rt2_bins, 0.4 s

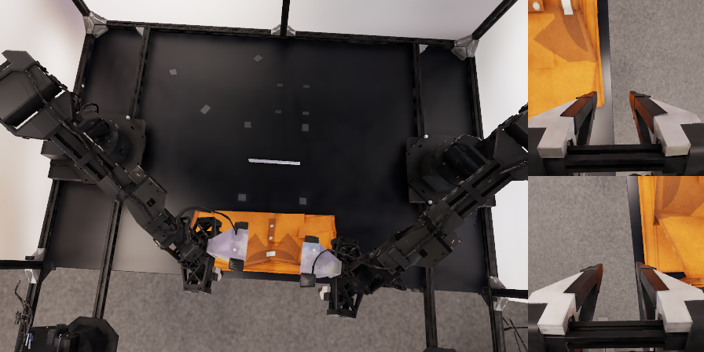R -308 -118 147, -19 31 -93, 97 -9 -23, 32. L -287 109 142, -24 -33 -91, -97 3 25, 32. Camera -283 21 928, 26 1 -97, 6 -100 1

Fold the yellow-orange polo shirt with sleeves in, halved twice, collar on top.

0 141 131 126 115 147 139 115 129 129 113 128 127 121 115
